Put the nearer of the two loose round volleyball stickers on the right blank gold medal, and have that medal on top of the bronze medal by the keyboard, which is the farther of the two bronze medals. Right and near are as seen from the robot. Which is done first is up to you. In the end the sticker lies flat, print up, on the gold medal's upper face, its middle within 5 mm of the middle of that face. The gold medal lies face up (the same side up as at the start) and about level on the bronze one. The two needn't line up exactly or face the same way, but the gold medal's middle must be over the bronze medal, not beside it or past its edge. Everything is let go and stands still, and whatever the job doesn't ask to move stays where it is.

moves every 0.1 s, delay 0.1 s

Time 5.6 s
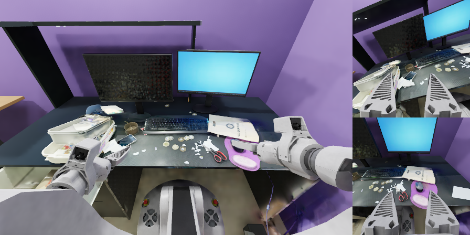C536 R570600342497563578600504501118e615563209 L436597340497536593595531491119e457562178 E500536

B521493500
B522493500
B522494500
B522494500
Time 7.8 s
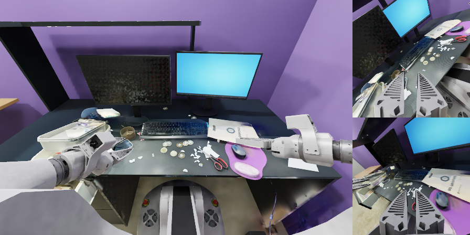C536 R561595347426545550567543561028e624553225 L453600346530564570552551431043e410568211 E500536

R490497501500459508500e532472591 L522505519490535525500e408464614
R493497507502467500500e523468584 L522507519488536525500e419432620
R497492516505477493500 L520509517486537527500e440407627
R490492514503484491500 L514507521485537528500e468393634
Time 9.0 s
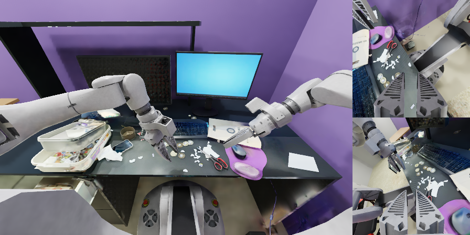C536 R551604348430570487536550579028e626545281 L500619342536592484438510422043e401526307 E500536

R513491516490498471500e483447565 L448505583504523537500e631367565
R518492514493504472500e485453550 L452504592514513531500e610389539
R521492514496509473500e491441538 L467502589520506523500e585418519
R517492514501511478500 L491502570521503513500e557452507
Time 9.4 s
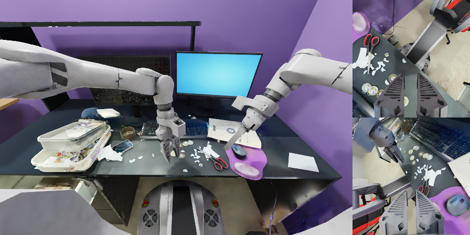C536 R555608347455586477554547570028e622533296 L491628358503598483425491435043e427504325 E500536

R515493514505511481500 L517507536516502503500
R516497514507512481500e496445509 L517518510509501500500
R517501510507513480500e496456506 L509520502506500500500
R517505508508514480500e497464502 L505515499
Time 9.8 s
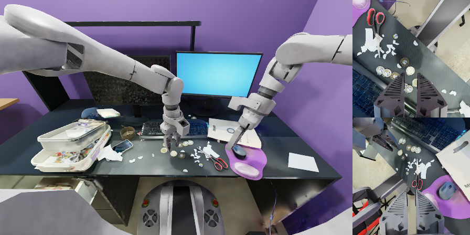C536 R558609349470594485571533563028e621516301 L495632368500600500424500435043e438497327 E500536

R517509505509515479500e498467499 L503511499
R516511504508515480500e498470498 L503506500
R515512503508515481500e497473499 L502504500
R513510503507513484500e495477502 L502502500
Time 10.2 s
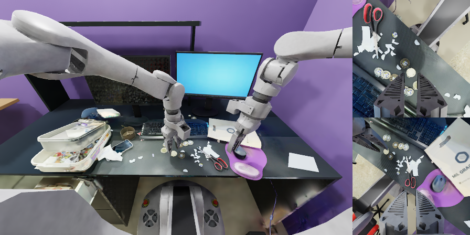C536 R563615349490599496586510550028e620507302 L496634368500600500424500435043e440498327 E500536

R508507504505509488500 L502501500e505496500
R501503505502504494500 Le506495500
R498503502500502497500 L503499501
R500502500
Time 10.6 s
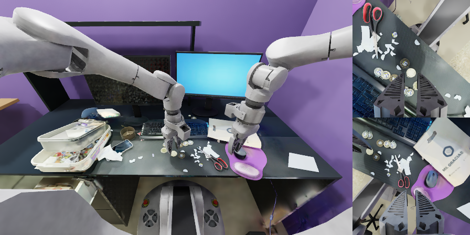C536 R564616350498600500590502544028e618503303 L496635368500600500424501435043e440497327 E500536

hold
hold
hold
hold
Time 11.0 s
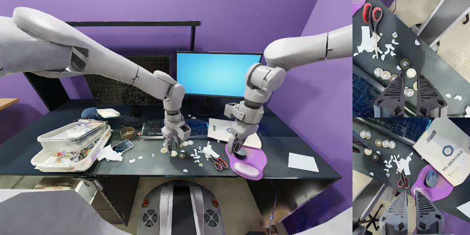C536 R564617350499600500590501544028e618502303 L496635368501600500424501435043e441497327 E500536

hold
L500502500
L500505500
L499509499
L499511498
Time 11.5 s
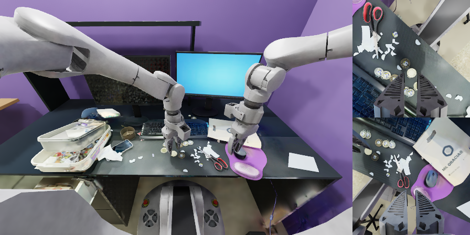C536 R564617350499600500590501544028e618502303 L496636368501600501424501435043e441498328 E500536

L499510499
L499509500
L499507500
L499505499
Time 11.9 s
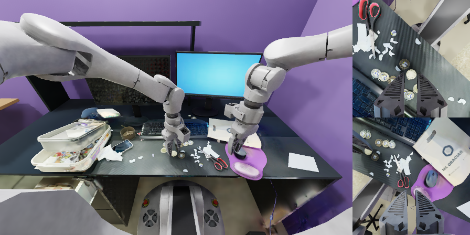C536 R564617350499600500590501544028e618502303 L496639368501600500424501435043e441500328 E500536

L499504499
L499504500
L500503500
L500503500
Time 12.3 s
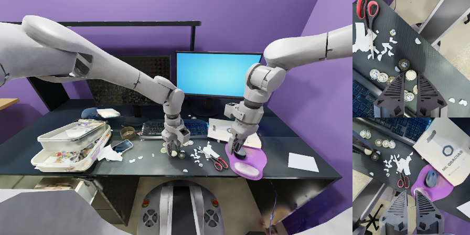C536 R564617350499600500590501544028e618502303 L496640368501600500424501435043e442500328 E500536

L499503500
L499503500
L499502500
hold
